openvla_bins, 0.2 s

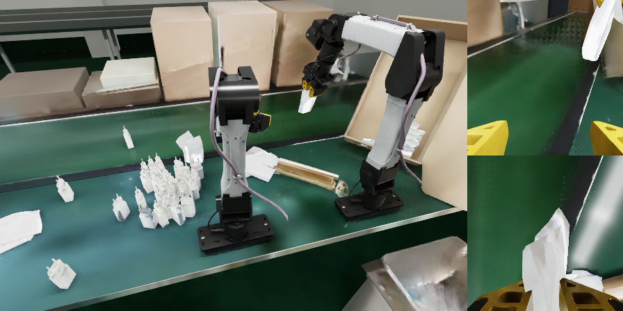R 272 -225 868, -12 56 82, 47 75 -45, 13. L 101 -147 881, 77 -29 57, 63 45 -63, 56. Camera 613, 0 -76 -65

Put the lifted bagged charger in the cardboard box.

141 129 120 137 139 138 0 123 127 126 126 121 133 151
